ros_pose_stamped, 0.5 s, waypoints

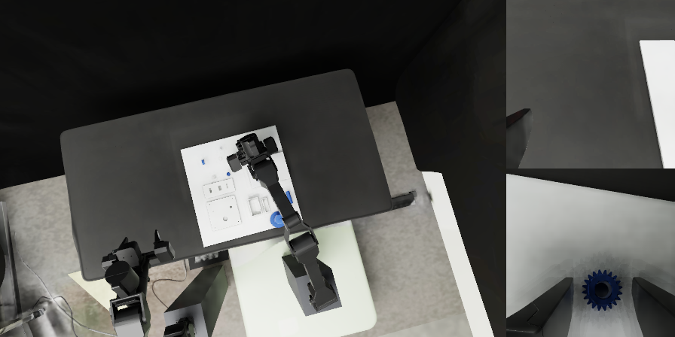R 582 -128 24, 52 11 -85, 20 -98 0, 33. L 351 248 268, 76 -1 -65, 0 -100 1, 86. Camera 340 -87 1203, 14 -3 -99, -24 -97 0
right_pose: {position: {x: 0.5818, y: -0.1281, z: 0.0236}, orientation: {x: -0.957, y: -0.096, z: -0.273, w: 0.030}}
right_gripper: {position: 0.0326}
left_pose: {position: {x: 0.3507, y: 0.2480, z: 0.2681}, orientation: {x: 0.909, y: 0.000, z: 0.416, w: 0.005}}
left_gripper: {position: 0.0859}

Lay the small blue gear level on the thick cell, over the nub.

right_pose: {position: {x: 0.5814, y: -0.1284, z: 0.0207}, orientation: {x: -0.956, y: -0.098, z: -0.273, w: 0.030}}
right_gripper: {position: 0.0208}
left_pose: {position: {x: 0.3508, y: 0.2480, z: 0.2682}, orientation: {x: 0.909, y: 0.000, z: 0.416, w: 0.005}}
left_gripper: {position: 0.0860}
